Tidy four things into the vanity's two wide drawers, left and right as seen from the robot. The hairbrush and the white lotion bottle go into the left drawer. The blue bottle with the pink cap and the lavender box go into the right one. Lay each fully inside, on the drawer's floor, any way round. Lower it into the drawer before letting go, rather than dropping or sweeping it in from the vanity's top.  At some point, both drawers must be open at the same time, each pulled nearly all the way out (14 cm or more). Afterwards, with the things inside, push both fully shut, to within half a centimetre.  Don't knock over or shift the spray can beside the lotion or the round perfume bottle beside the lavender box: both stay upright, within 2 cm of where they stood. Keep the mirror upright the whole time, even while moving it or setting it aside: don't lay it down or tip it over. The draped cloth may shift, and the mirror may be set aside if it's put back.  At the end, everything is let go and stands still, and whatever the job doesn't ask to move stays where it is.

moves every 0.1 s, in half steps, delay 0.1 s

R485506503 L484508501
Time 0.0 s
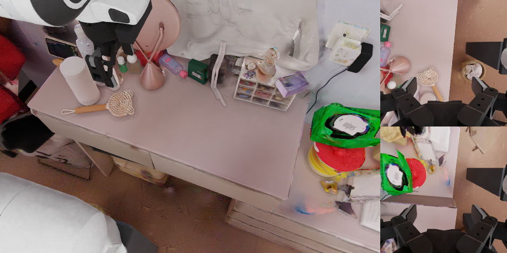C562 R611617299502600501472501404085e574533185 L466616345503600501471501404085e429534231

R469514504502500498500 L467514502502500498500
R428530512507502497500 L427532506507502497500
R401542515511504498500 L400546509511504498500
R383550516511504498500 L382556509511504498500
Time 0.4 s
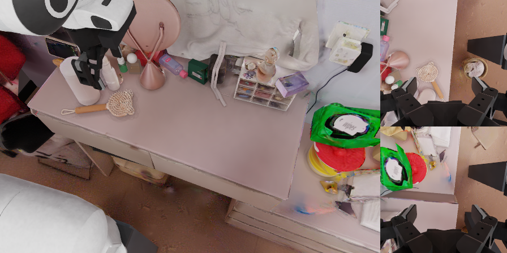C562 R601621300502600504471504404085e574534183 L456620346504600503471504404085e428535229

R382552518511504496500 L384556512511504498500
R382552520511504496500 L384554512511504498500
R382554520511504496500 L382556511513504498500
R391558517513504496500 L388562511515504497500
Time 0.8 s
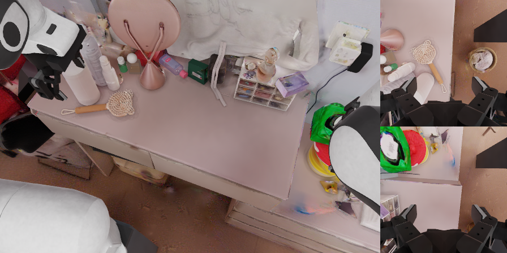C562 R575631304505599512469513406085e574534182 L430632348505599511469512406085e429536227

R395560516515504495500 L396564510515504495500
R400568513520504494500 L409568509518504493500
R404570512522502494500 L415570510520502494500
R413578509524502492500 L427578508524502492500
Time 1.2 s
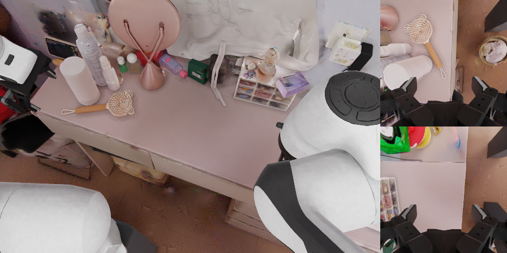C562 R553644307509597524467525409085e571532190 L409645350510597523468525409085e427534233

R421580507526502491500 L435582508526502493500
R425586506531502488500 L447586510531502490500
R430588505533502488500 L453588509533502488500
R432600503538502485500e325592490 L460596506538502485500e329582509
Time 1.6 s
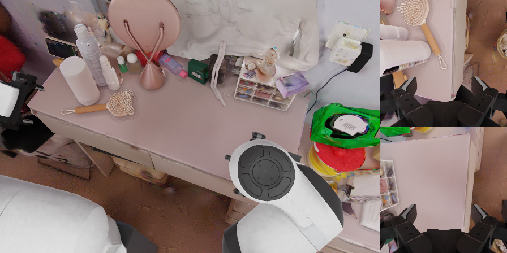C562 R537661308516589543468546417085e554535198 L396662352516589542469545416085e411535242

R421620497544502484500e301644455 L457614500544502484500e301634475
R423648485551502479500e291710414 L466640495551502479500e284702437
R429674478556502476500e309768381 L476666489556502476500e293768402
R438694474558502475500e357816356 L491692484560502473500e334830370
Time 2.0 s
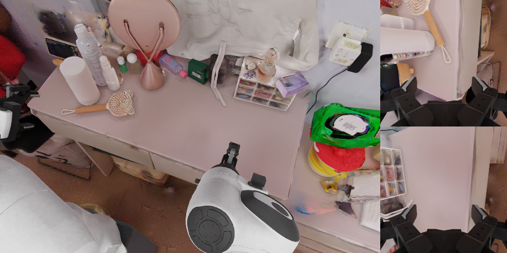C562 R525671309522576561472565429085e534553191 L389670354521578559472563427085e392550237

R448696474558502475500e430838350 L506710481565502472500e400876344
R460664478551502479500e498800373 L520702481560502475500e477864349
R465630483544502482500e546752403 L527672487555502478500e550822369
R474582487531502490500e552666443 L522616494540504485500e573728410
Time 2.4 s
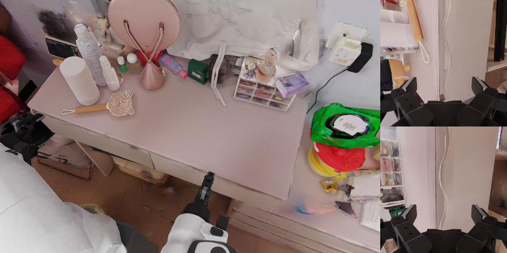C562 R516704305532544584485590459085e522604168 L388700351531548582484588455085e378600215

R481538494515502495500 L509566498526502493500e570640446
R492502498 L496518497506502499500
R497498504e495498503 L496496499
Re502506498 L501496504
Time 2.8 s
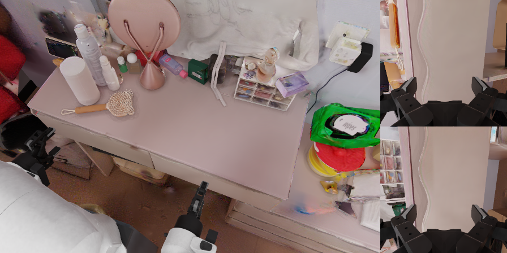C562 R514709304534538586487593465085e527621162 L389708351534537586486593465085e387624206

R496502497
L499502496
hold
hold
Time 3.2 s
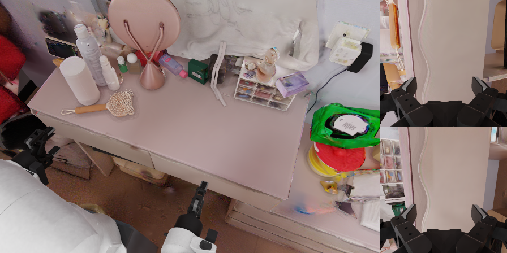C562 R513709304534537586487593465085e527622162 L389709351533538586487593465085e386623207

hold
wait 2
R505508515 L505510515
R511514529 L511520529
R515522540 L515526540e484544531
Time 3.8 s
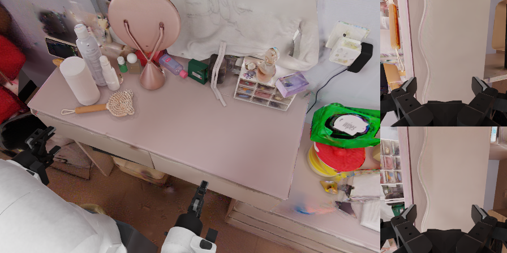C562 R514709306534537586487593465085e527623163 L390709352534538586487593465085e385624208

R513522539e489538524 L513524539e486542530
R509516528e497532518 L507516528
R506512522 L506512522
R504512511 L504510513
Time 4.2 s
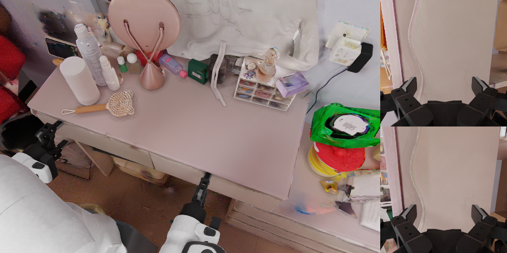C562 R517713313534537586487593465085e524629168 L393714360534538586486593465085e382632214

R501512506 L501512506
R498516502 L498516500
R498518498 L498518498
R496520489 L494518489
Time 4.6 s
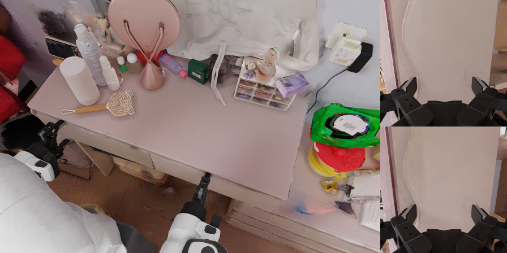C562 R517715314534537586487593465085e524631169 L393715361533537587486593465085e382633215

R492524478497500504500 L490524478
R482522456489500506500 L483522454487500504500
R476522436478498508500 L476522436478498506500
R469520419469498512500 L469518419467500512500
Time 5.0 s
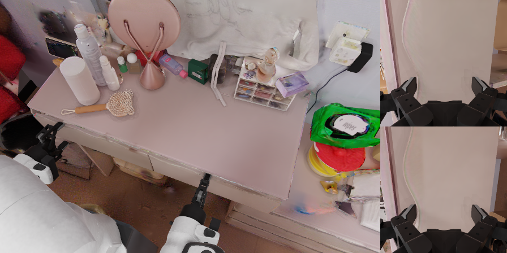C562 R516715311534539586486592463085e525628168 L391715357533539586486592464085e382630214

R468518416465500513500e477394504 L467518418465500513500
R469516419462500515500 L468516416461500513500
R468514416460500515500 L466514414461500513500
R468512414460498515500 L465512410460500515500
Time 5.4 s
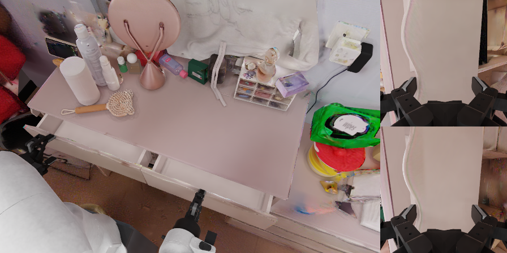C562 R509714294528563572477578441085e521602170 L385714341528563573477578442085e374601220

R466510412460500515500 L465510408460498515500
R468510416465498513500 L468510414463498511500
R471508421469498512500 L471508421466498510500
R477508439478498510500 L477508439474500507500
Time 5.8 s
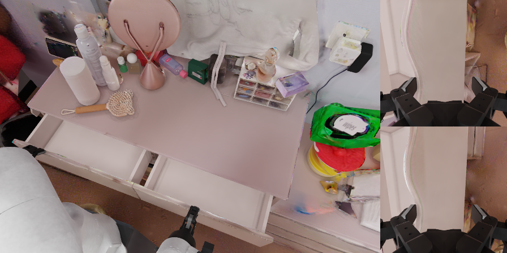C562 R503712278521581555471559425085e519580178 L379713326521581555471559425085e373577232

R483506454482500507500 L481506449482500507500
R490504469489500504500 L488502467489498502500
R492498476491500502500 L490498476491498502500
R494500476493498503500 L491500474491500502500
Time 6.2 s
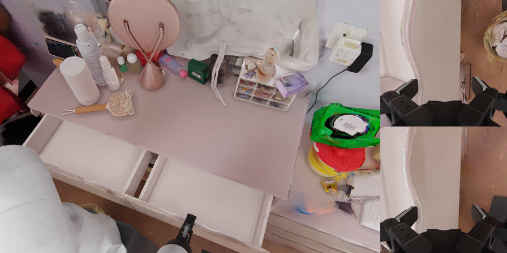C562 R501712273519586548469551420085e520571183 L377713320519585549469552420085e374568238

R492502476493500503500 L491502474491498502500
R496506481 L494506478494498501500
R497508485 L493508482
R498510487 L494510487
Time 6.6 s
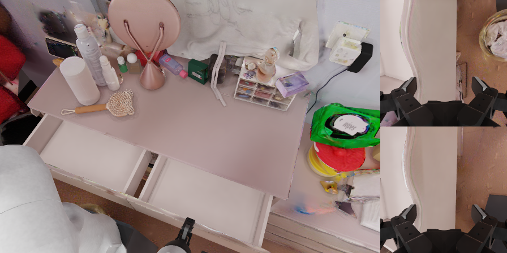C562 R500711271517587546468549419085e522568184 L376711318517587546468549419085e376564240

R498510487 L495510485
R498510487 L495510485
R498510487 L495510485
R498510487 L495510485
R498510487 L495510485
R497496485 L493496482
R495484483 L492484480
R497458483 L493454482
R501436494 L503432496
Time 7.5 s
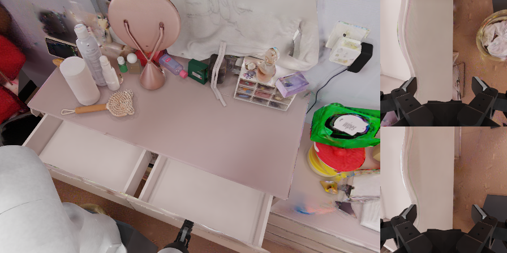C562 R499709269517588545468548418085e523566184 L375709316517588545469548418085e378561239

R509432508489498502500 L515422519496500499500
R511436518478498506500 L519424538492500500500
R517440536469500512500 L521442547492500500500
R515444538467500514500 L516460534493500503500
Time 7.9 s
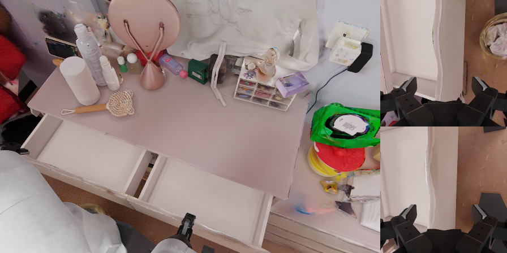C562 R501694272513594533466535413085e533551193 L378693323516589542468545417085e389549238

R508456540480498508494 L506484509
R503466549494498501494 L502494498
R492474582518498491479 L499500494
R486472611531500486484
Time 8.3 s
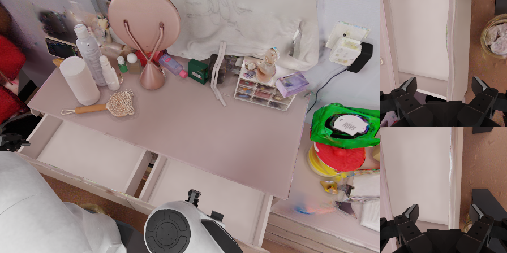C562 R501686285510596527465529411076e535544205 L378691324515590541468544416085e392546241

R484470633540500483469
R483472629538500483477
R486474634535500487467
R486478634533500486475
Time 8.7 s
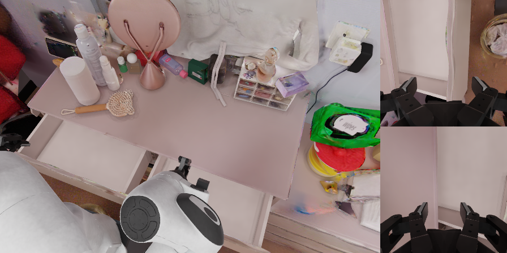C562 R498680310519584551470554422047e523558199 L378691324516590541467544416085e392546241

R486484634529500487466e435600520
R484486631527500489475
R485492629524500490475
R487494630522500492484 Le498506491
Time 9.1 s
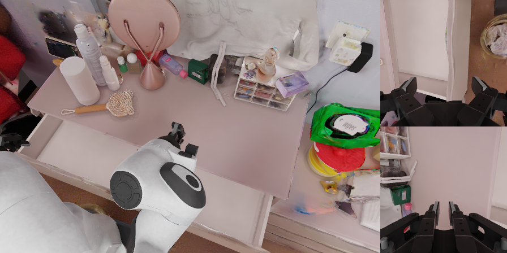C562 R496677342527567569476574437008e510580205 L378691324516590541468544416085e392546241

R489498630520500492493 Le498506489
R489500628520500494500
R489504628515500495500
R490508626513500494500
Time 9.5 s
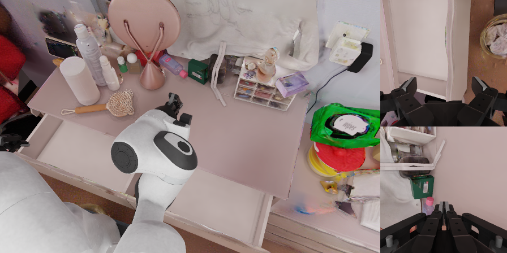C562 R494676365530557577479582447001e505596219 L378691324515590541468544416085e392546240

R491512629509500496499
R491516627509500496499
R494516613507500497499
R495514599
